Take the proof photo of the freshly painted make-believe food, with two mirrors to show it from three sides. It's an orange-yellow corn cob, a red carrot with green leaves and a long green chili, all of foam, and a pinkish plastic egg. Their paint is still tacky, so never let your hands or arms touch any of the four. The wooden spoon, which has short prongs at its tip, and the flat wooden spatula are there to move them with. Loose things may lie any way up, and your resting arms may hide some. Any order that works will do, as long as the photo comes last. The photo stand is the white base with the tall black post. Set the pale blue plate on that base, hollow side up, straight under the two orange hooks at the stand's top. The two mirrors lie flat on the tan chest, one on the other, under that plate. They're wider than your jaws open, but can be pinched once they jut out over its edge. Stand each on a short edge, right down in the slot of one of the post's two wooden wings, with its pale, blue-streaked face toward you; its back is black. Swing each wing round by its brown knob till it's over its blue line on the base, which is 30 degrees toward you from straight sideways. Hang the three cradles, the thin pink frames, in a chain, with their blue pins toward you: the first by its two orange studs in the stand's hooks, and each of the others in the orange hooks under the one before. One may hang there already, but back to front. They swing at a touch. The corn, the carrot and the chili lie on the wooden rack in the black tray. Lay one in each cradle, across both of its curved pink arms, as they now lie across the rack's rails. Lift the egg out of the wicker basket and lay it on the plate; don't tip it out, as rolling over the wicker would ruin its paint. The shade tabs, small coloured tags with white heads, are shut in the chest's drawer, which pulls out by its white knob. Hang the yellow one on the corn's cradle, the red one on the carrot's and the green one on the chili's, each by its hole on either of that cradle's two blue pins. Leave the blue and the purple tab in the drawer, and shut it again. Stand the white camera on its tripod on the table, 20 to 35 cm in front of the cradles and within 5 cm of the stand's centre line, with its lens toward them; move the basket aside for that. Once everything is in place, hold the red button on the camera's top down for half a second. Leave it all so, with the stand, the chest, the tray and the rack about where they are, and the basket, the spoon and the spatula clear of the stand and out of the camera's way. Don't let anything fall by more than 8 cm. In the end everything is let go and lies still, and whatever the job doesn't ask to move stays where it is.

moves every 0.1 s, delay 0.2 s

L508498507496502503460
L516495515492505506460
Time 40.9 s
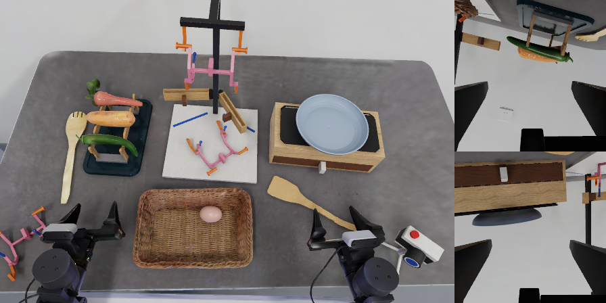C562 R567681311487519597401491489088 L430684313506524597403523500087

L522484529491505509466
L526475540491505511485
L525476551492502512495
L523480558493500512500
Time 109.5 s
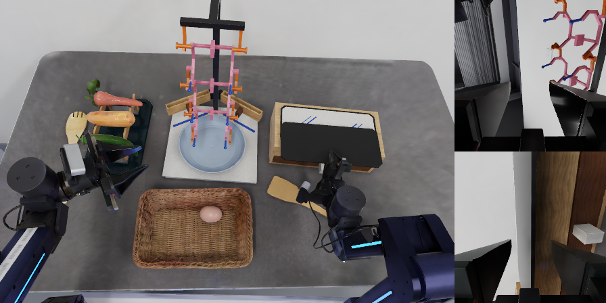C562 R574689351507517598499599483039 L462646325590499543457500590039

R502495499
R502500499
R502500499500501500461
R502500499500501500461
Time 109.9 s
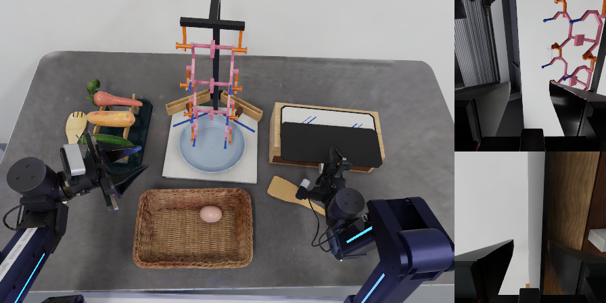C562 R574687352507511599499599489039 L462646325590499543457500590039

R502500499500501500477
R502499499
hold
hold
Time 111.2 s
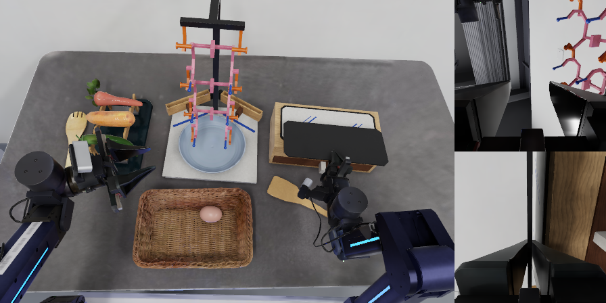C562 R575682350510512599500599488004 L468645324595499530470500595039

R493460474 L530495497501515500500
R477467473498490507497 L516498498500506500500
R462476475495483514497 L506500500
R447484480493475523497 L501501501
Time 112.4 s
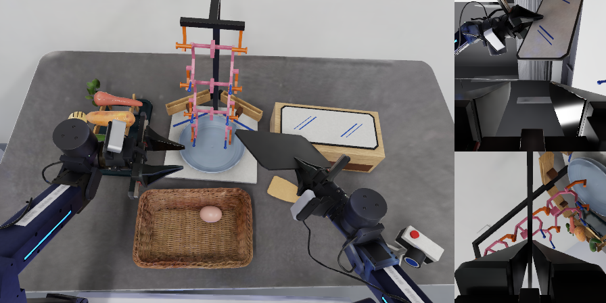C562 R539657331445516582453575454004 L482643323600499500500501600039

R456471483482470526497
R458470483480468523497
R460472483478466521497
R463477486477465517497
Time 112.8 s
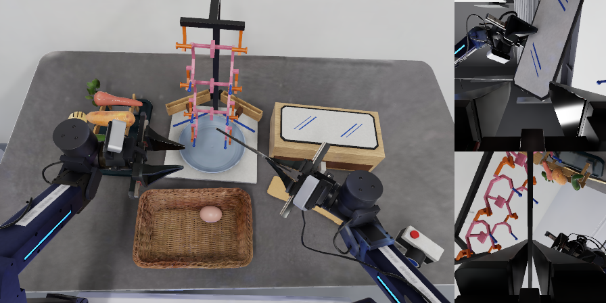C562 R524651327418510557453544423004 L482643323600499500500501600039

R467481489477464513497
R474486491482469509497
R481490492487474506497
R489492493494484504497
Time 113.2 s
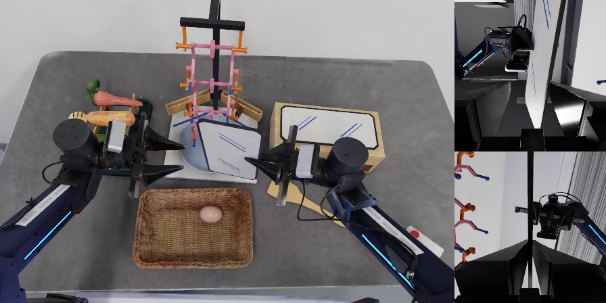C562 R512645325402503519482509402004 L482643323600499500500501600039

R495493493498492502497
R498493494501496501497
R498494495502497501497
R499494496502497501497
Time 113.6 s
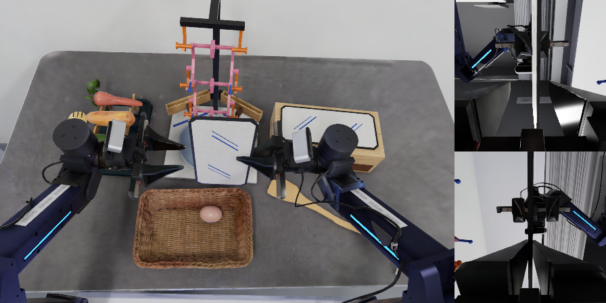C562 R508644325400500503497498400004 L482643323600499500500501600039

R499494496502497501497
R499496497502497500497
R499498498
hold
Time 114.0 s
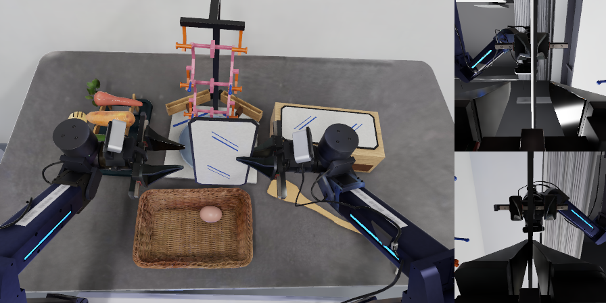C562 R508643324400500502499499400004 L482643323600499500500501600039

hold
hold
hold
L509503501
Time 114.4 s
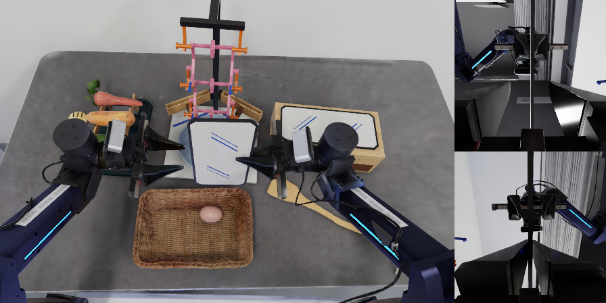C562 R508643324400500500500500400004 L482643323600499500500501600039

L518505503
L522504503
L520501502500500500500
L518499501
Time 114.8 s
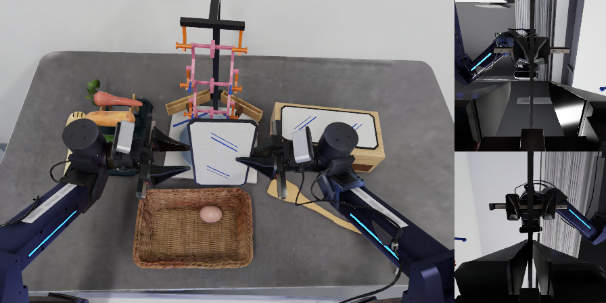C562 R508643324400500500500500400004 L488644323600500499501501600039

L517499501
L510500501
L503500501
hold
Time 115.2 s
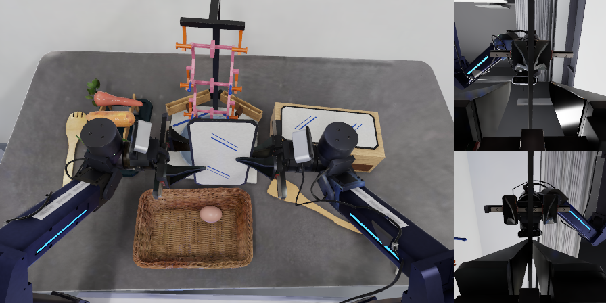C562 R508643324400500500500500400004 L494644323600500499501501600039

hold
L500499501501500500460
L500499501501500500460
L500500501500500500475
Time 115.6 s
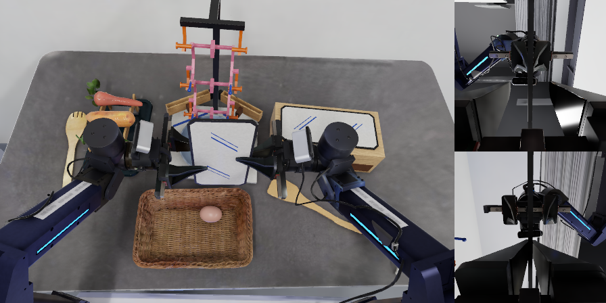C562 R508643324400500500500500400004 L494644323600500499501501600032

L500500500500500500495
hold
hold
hold
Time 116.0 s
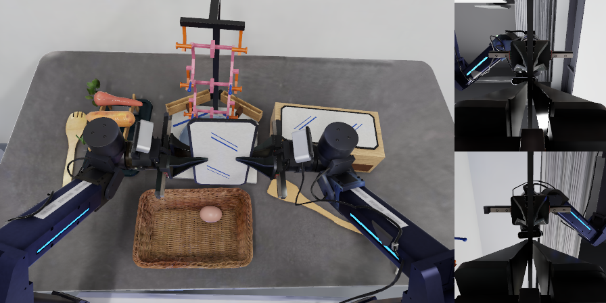C562 R508643324400500501499500400004 L494644323600500499501501600004

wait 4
R500500499500500500527
R500500499500500500527
R500501501500501500518
R500503502
R500502502
R500502502
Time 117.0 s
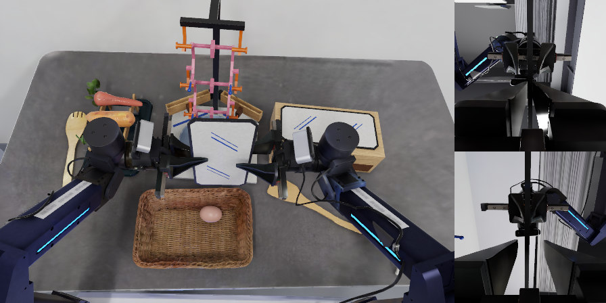C562 R508642323400499499501501400029 L494644324600500499501501600004

R500502502
R513502501
R525502501
R536501503496502500540 L488499501503499499497
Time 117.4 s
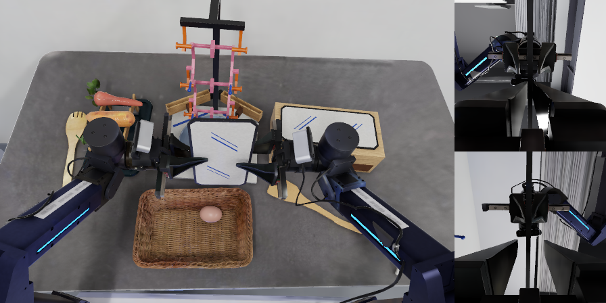C562 R509643324400500501499500400029 L494644324600500499501501600004

R539501505493504500540 L475499503506497498497
R535504520480514500540 L458498509507492498497
R529507533468523499524 L449497513506487498497
R528513540460530500512 L444497523503481499497
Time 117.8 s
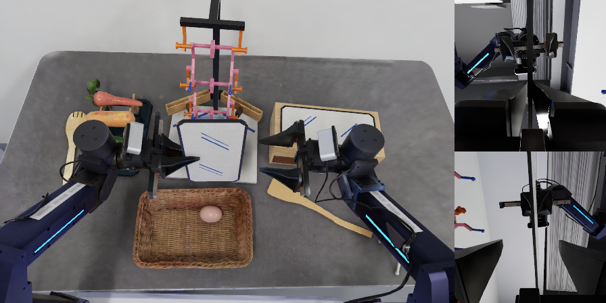C562 R523643327400500510490491401075 L486644325600498504495495600004

R530517540458533501500 L443497532499477499497
R532520535458534503500 L447497543495477499497
R534522531458534504500 L451497551494477498497
R535523526459535506500 L463498560494482498497
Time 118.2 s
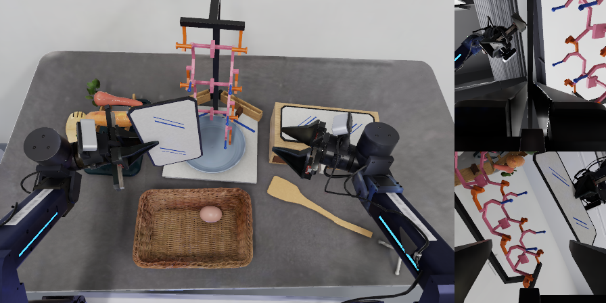C562 R534650341412514545455446429086 L464643336595497531469493595004

R536524522460536507500 L473499566494488499497
R536524518462537508500 L491504567495495500497
R536524515463538509500 L503509565496499500497
R535524513465540509500 L515512553497502501497
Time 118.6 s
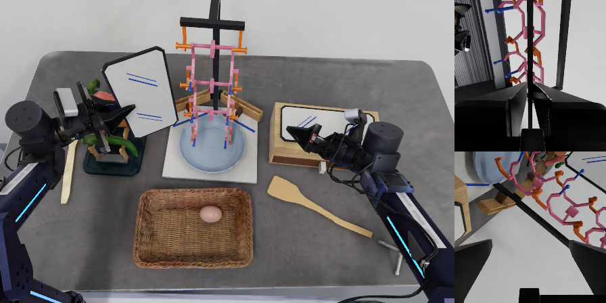C562 R545658349432535565441421481086 L454642357589498545455498589004

R535524512466541509500 L519511541498503501497
R535525513467543508500 L521508531
R535524513467544507500 L521507527
R537526514468544503500 L522506525
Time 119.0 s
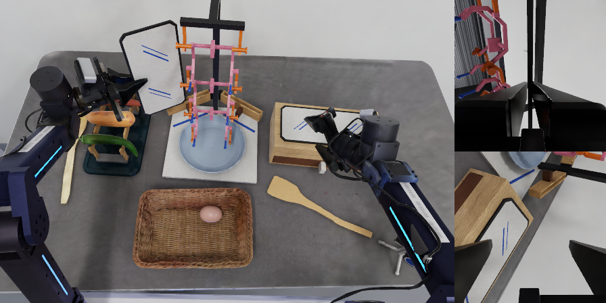C562 R559668355466563570460423550086 L460646378590500543457501590004

R539528514468543501500 L522505525
R534534510473535498500 L520506523
R528537505479528497500 L519506521
R517534501488516498500 L511505513
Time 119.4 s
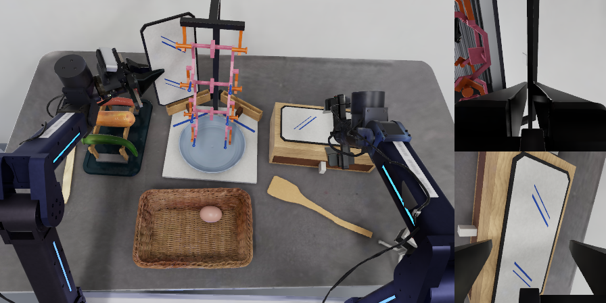C562 R571677361496586550496450586086 L468648386591500542458501591004

R510529500495508499500 L504503506
R505515500499503499500 L500501502
R504506501 L499500502
R504501501 L499500502
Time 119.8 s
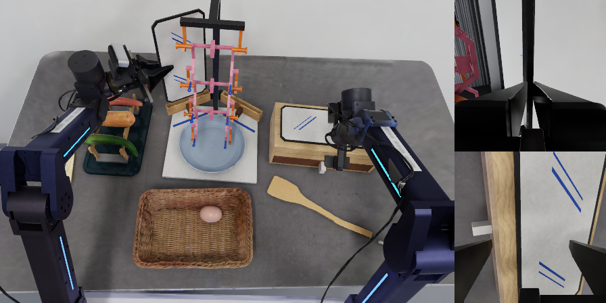C562 R574688361502591540507460591086 L471649389590500543457501590004

R503501501 L499501502
R503501500
R503501500
R503501500
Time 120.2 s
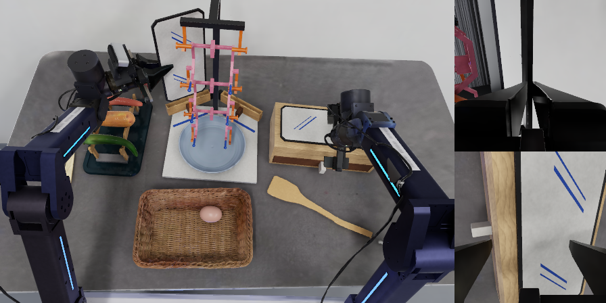C562 R575688361503591541507459591086 L471649389590500543457501590004

hold
hold
hold
hold
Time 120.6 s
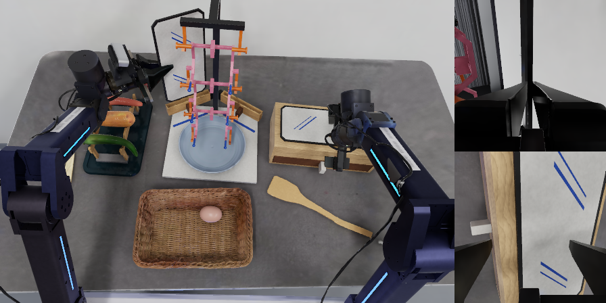C562 R575688361504591541508459591087 L471649389590500543457501590004

hold
L500503500
L500506499
L500508499
L500508499
L500508499
L500508499
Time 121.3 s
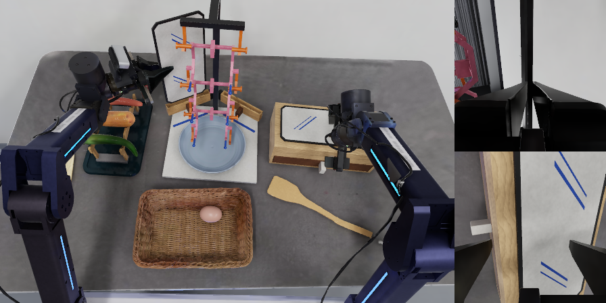C562 R575688361504591541508459591087 L471651389590501543457501590004

L500509499
L500509500
L500508500
L501509499
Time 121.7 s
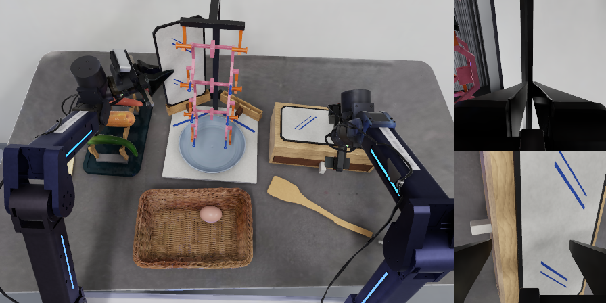C562 R575688361504591541508459591087 L471654389590500543457501590004

L500509499
L500508499
L501509499
L500512500
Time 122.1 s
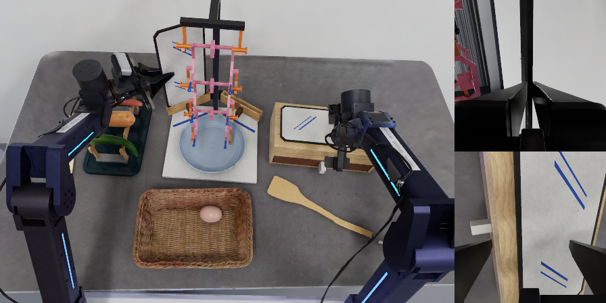C562 R575688361504591541508459591087 L471656389590500543457500590004

L500514500
L499514500
L500509499
L500504498
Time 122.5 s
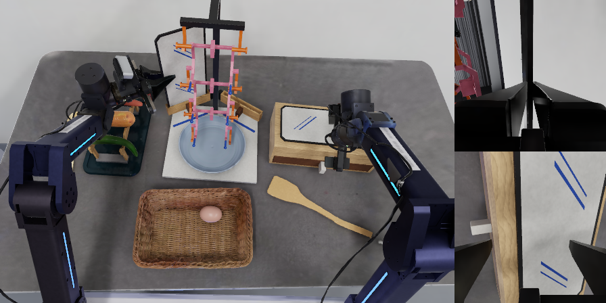C562 R575688361504591541508459591087 L471660389590500543457500590004

L500503499
L500503499
L500503499
L500502499
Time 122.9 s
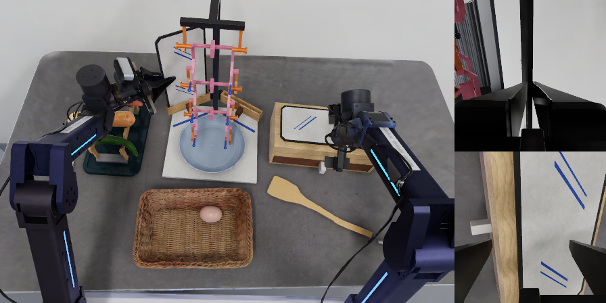C562 R575688361504591541508459591087 L471660389590500543457500590004

L500502499
L500502499
L500502499
L500502499
hold
L500502500
hold
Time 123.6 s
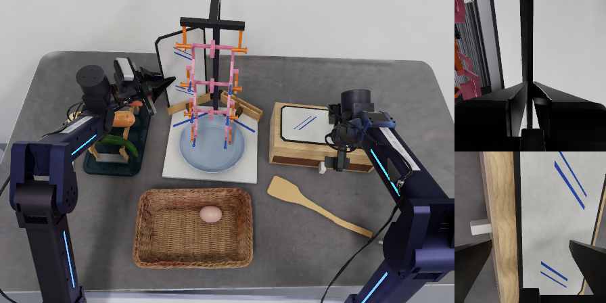C562 R575688361504591541508459591087 L471660389590500543457500590004

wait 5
L500501500500501500523
L500501500500501500523
L501500500501501500516
L500495500
L500495500
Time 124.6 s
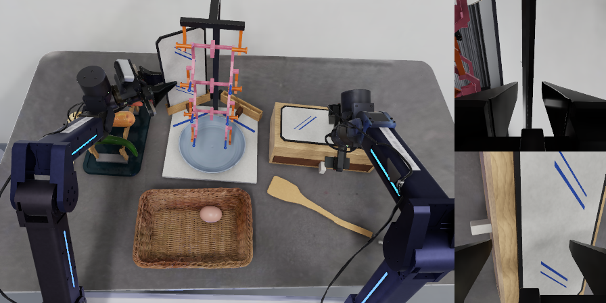C562 R575688361504591541508459591087 L471662389590501543457502590024

L501496500
L500497500
R500509500 L491499495
R500518499 L483500491
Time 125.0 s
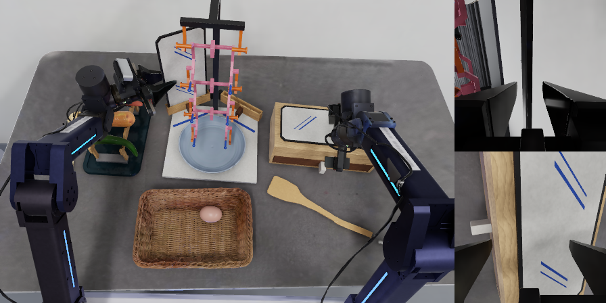C562 R575688361504591541508459591087 L471661389590500543457501590025

R500522496 L475499487
R499521494 L470499486
R499520493 L466500478493497498521
R499526489 L461502470486494497521
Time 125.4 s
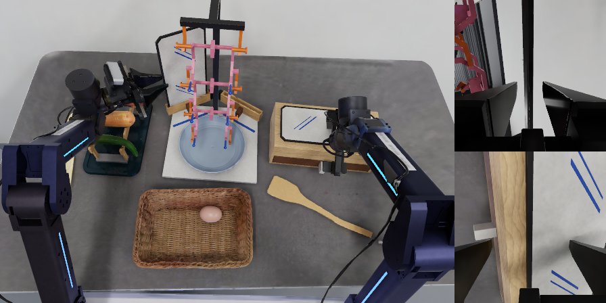C562 R575693361504591542508458590087 L463661385590500543457500590025

R498525481496500500500 L459505461476488495512
R497525473494500500500 L458510456469482494500
R496524464491499501500 L454519458470476496500
R496524455488499501500 L452525462473472499500
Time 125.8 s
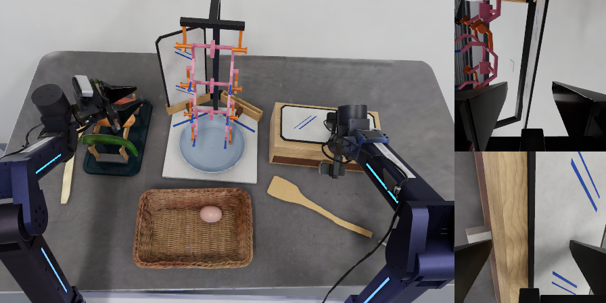C562 R575694361505586551508449586088 L447661371584508554446524580045

R495523451487499501500 L449532468479470505500
R495523451487499501500 L447534471484469510500
R495523451487499501500 L444536476488470516500
R495523451487499501500 L442536479490471519500
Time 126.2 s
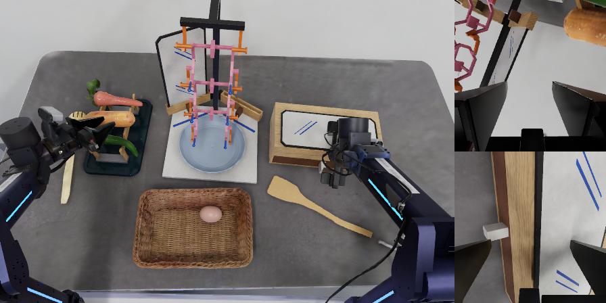C562 R575695353505585552508448585089 L428671358558529576421541545045

R495523451487499501500 L441536482490473523500
R495523451487499501500 L441537483489474525500
R496523459486499501500 L449538487488478524500
R497522468486499501500 L455538490487482521500
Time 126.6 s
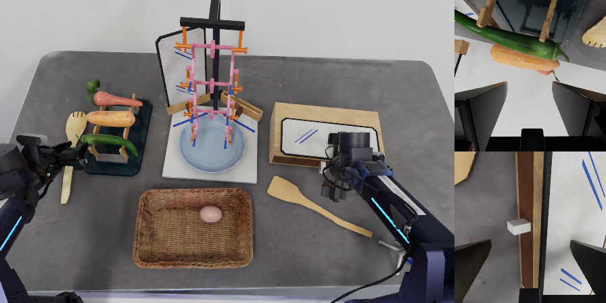C562 R574695346505585553508447585089 L409683351524548585404525513045

R497523472486499501500 L471537494491489514500
R497523472486499501500 L483534497496494509500
R497522472486499501500 L493527500500498505500
R497522472486499501500 L496521502501499503500
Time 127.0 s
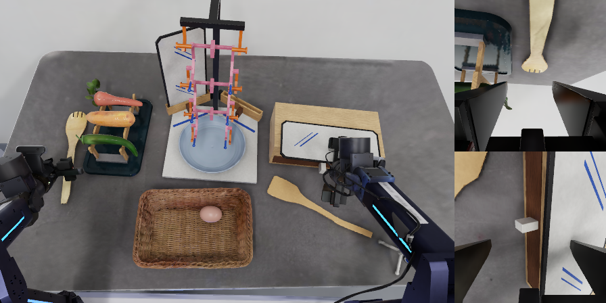C562 R574695344505585552508447585089 L395700347495563578400503491045

R497523472487499501500 L498510502
R497523472487499501500 L499502501
R497523473486499501500 L499497501
R497522473486499501500
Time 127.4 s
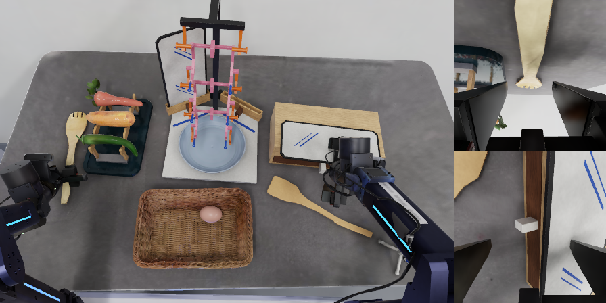C562 R574695344505585552509447585089 L394706348493563578401502490045

R497522473486498501500
R497523473487498501500
R497523473487498501500
R497523473487499501500
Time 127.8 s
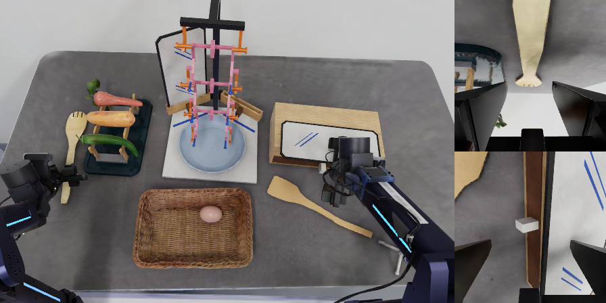C562 R574695344505585552509448585089 L394705348493562578401501490045

R497522473487499501500
R497522473487498501500
R497512473486498501500
R497502473486498501500
R497495475490499501500
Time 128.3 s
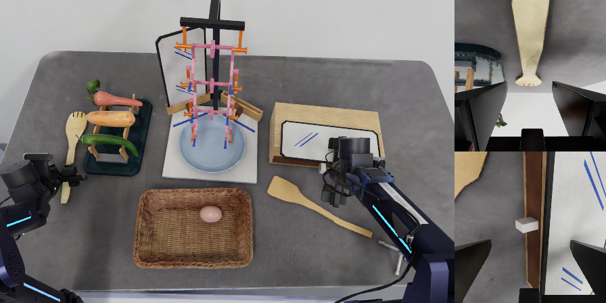C562 R574694343505586551509449585088 L394705348493562578400501490045

R497487484497499501500
R497488498514499499500
R498490511529500498500
R500491518538500497500
